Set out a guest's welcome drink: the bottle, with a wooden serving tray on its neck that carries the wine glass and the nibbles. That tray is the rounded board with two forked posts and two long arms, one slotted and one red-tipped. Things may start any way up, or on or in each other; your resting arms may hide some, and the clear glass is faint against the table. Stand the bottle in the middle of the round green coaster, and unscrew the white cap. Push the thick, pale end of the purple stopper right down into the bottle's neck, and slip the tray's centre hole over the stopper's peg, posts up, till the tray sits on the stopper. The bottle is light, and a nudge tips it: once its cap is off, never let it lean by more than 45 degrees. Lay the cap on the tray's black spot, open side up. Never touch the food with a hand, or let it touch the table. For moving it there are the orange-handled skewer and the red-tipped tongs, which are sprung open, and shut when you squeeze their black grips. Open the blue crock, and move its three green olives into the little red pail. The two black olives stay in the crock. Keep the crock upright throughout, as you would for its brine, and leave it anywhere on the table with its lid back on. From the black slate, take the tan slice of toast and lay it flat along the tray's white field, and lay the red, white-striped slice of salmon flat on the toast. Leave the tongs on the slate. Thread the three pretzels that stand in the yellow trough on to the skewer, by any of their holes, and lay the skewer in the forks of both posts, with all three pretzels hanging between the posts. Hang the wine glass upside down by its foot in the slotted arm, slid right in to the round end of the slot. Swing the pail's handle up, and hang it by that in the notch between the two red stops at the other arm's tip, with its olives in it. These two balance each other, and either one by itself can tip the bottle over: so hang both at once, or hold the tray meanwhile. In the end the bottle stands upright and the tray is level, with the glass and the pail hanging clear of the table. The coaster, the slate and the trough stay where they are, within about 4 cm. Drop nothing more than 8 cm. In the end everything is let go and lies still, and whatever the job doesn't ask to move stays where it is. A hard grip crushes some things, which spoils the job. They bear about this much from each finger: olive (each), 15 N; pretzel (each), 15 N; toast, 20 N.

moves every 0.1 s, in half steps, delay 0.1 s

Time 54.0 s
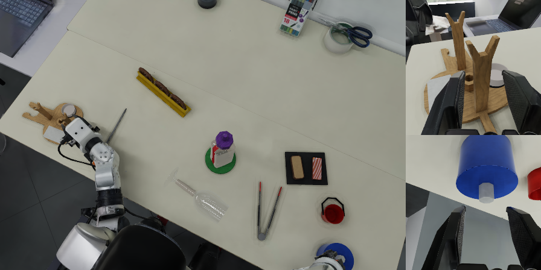C572 R582713238555582517469501595039e546648193 L405723333427516567568502573034e445715255

L502498504502544495500
L502500504503542496500
L501500502503542496500
L500498500501544497500
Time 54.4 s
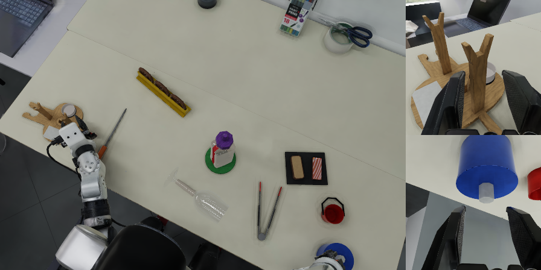C572 R582713238555582517469501595039e546648193 L406723333448517584585502552034e438715248

L499496498501544497500
L496498497502542495500
L493498495502540495500
L490500494500540496500
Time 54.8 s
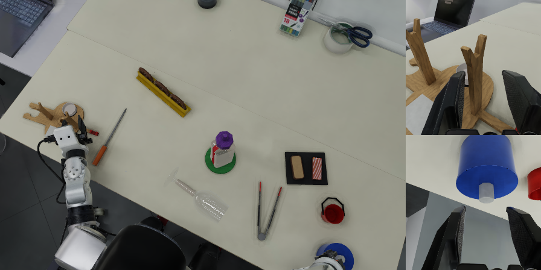C572 R582713238555582517469501595039e546648193 L408723334477517596597502523034e429713245

L489500492501540497500
L487500493500540496500
L485500492500538496500
L482498491500538496500
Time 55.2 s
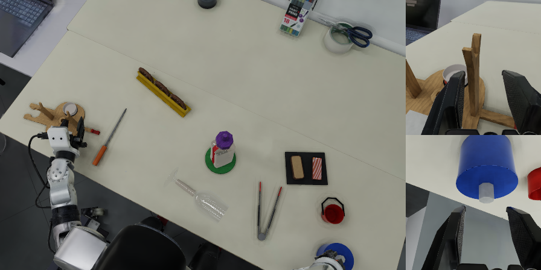C572 R582713238555582517469501595039e546648193 L410723334505518598600501495034e422710245

L481498489503536496500
L478496489503536496500
L477494489503536496500
L476492492503522496500
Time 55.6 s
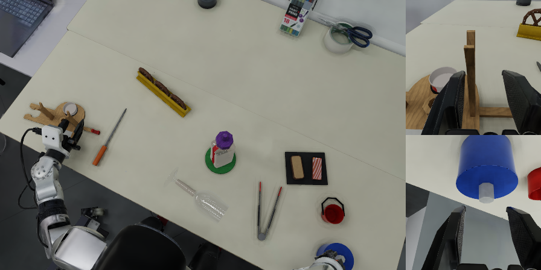C572 R582713238555582517469501595039e546648193 L411724334531519593595501468034e417707249

L475494490503504496500
L478494491503496496500
L478488496503494496500
L476488497503494496500
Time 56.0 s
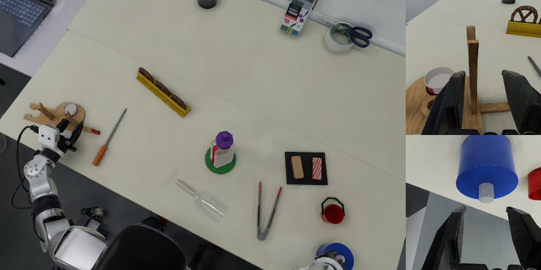C572 R582713238555582517469501595039e546648193 L411725333539519590592500460034e415705252

L476488497503492496500
L480490497504494498500
L487494497
L496496500
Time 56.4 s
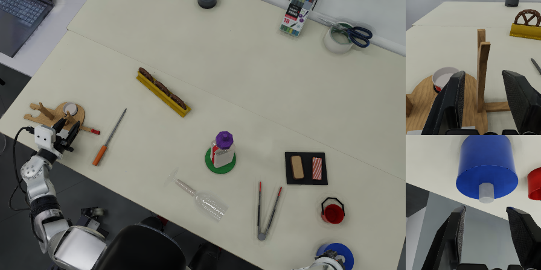C572 R582713238555582517469501595039e546648193 L408723332537518591593499462034e414705251

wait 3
L499500503500498500500
L500500504500496500500
L501500506498492501500
L504500507500494500500
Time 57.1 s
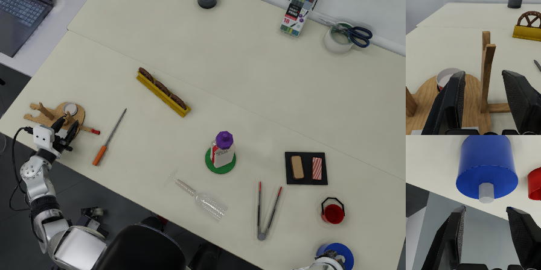C572 R582713238555582517469501595039e546648193 L407723333535517592594499465034e414705251

L505502506498494501500
L505504506498494501500
L507504505
L505504502
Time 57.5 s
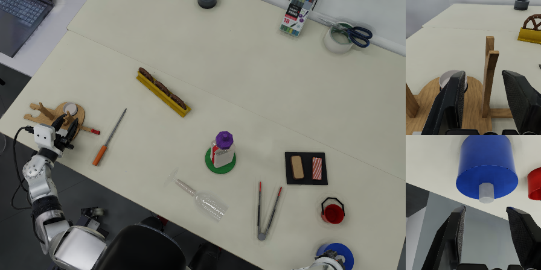C572 R582713238555582517469501595039e546648193 L407722334531517594595499469034e415706251

L505504502
L507504501
L507504501498502501467
L504502500500502500467
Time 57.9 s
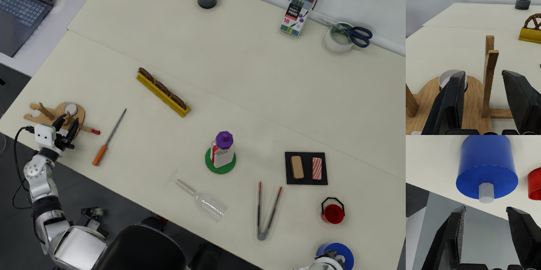C572 R582713238555582517469501595039e546648193 L407723334530517594595499470034e415706251

L503502501500500500480
hold
hold
hold
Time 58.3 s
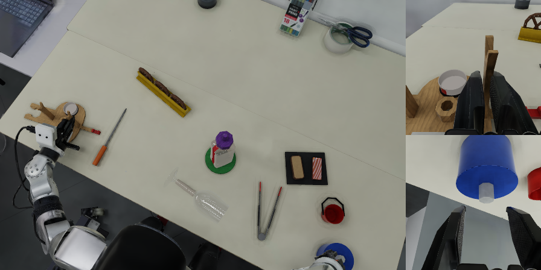C572 R582713238555582517469501595039e546648193 L408723334530517594595500469006e415706251

L502484499
L502466499
L502450499
L498438501
L497452504
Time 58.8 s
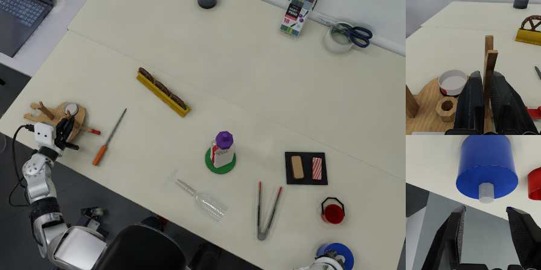C572 R582713238555582517469501595039e546648193 L409719334531519593595499469006e414705249

L497472504
L495486503
L494486501
L495486503
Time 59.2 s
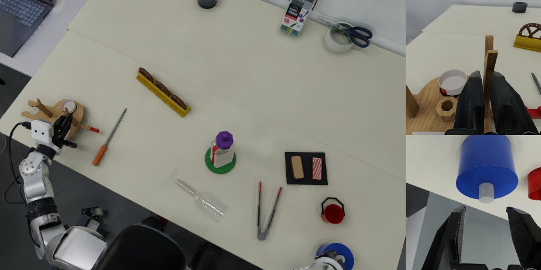C572 R582713238555582517469501595039e546648193 L409716334531519593595499469006e413705248

L495486503
L496490502
L498494501
hold
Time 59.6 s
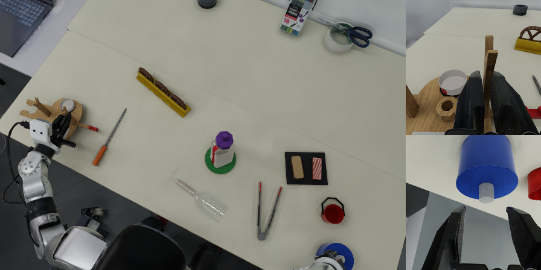C572 R582713238555582517469501595039e546648193 L408715334530518594595499469006e413704248

hold
hold
L524480490496512497496
L553462480493522495496
L586442470491532491496
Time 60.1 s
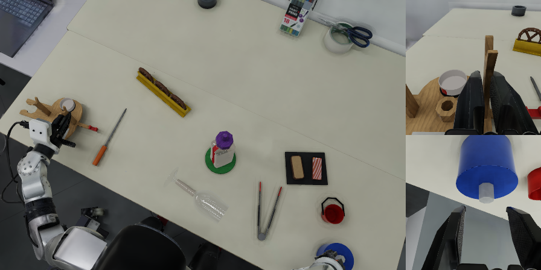C572 R582713238555582517469501595039e546648193 L409714334531518593595499468006e413704248

L604434467491536487496
L613430467492536488496
L614432469493534490496
L601444473496528493496
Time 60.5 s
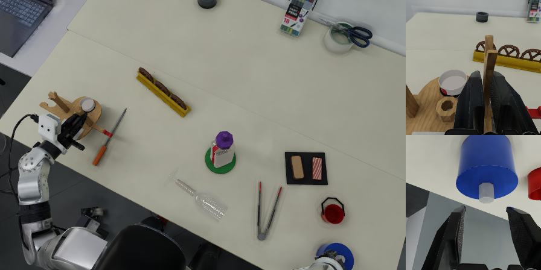C572 R582713238555582517469501595039e546648193 L427701328552520583585492448006e409701246

L587456481497522495496
L577462483498518496496
L551478490496510497496
L551480490496510497496
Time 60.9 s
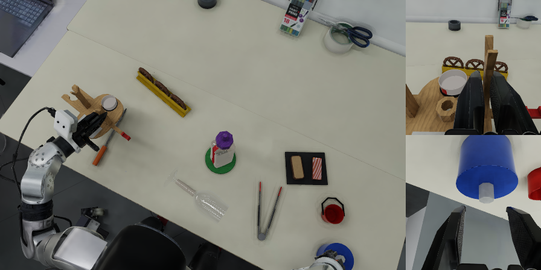C572 R582713238555582517469501595039e546648193 L442692325563518575577490437006e408700249

L559478492499510498496
L575468489499514498496
L550482493497508499496
L550484493498508501496
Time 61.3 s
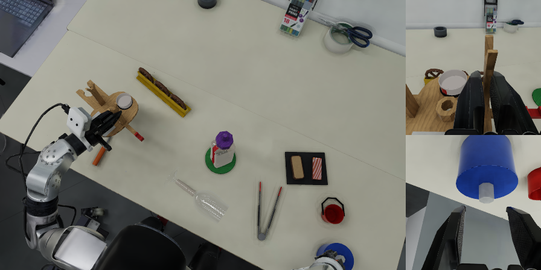C572 R582713238555582517469501595039e546648193 L452686323568517571573490432006e410700255

L558482495498508501496
L575470493501512502496
L551486494498508501496
L549490495496506502496
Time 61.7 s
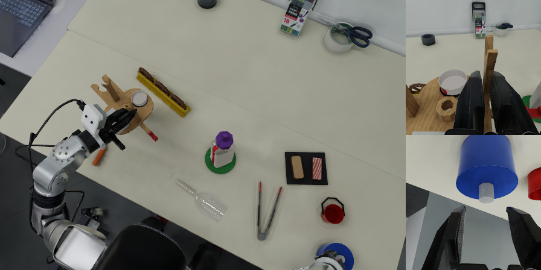C572 R582713238555582517469501595039e546648193 L462681322572516567569492428006e412699262

L557484498499504503496
L577472497501508502496
L553488498497506504496
L551490499497506504496
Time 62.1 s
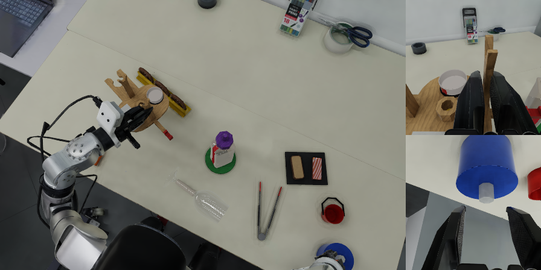C572 R582713238555582517469501595039e546648193 L471676322574515566567494426006e416698270

L557486502498504505496
L570474500499506503496
L552490501496506505496
L544496502496504505496e523482528
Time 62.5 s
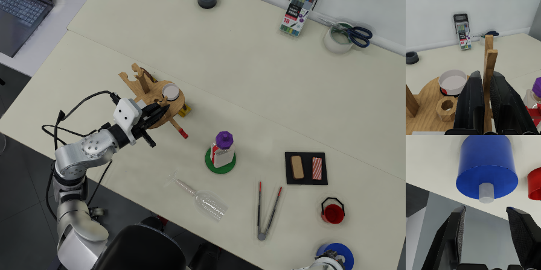C572 R582713238555582517469501595039e546648193 L483671321576515563564498423006e423694279

L538494505
L540486504498504501496
L534488505
L527492504
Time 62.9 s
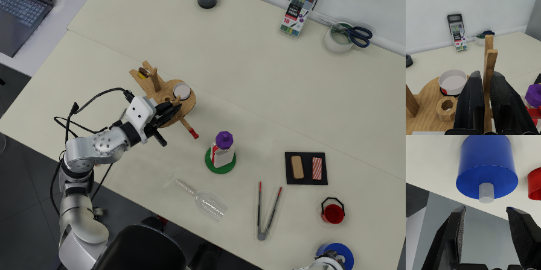C572 R582713238555582517469501595039e546648193 L489669321577517561562500422006e427691283

L524494503498502501496
L521494503
L521494505
L519492506
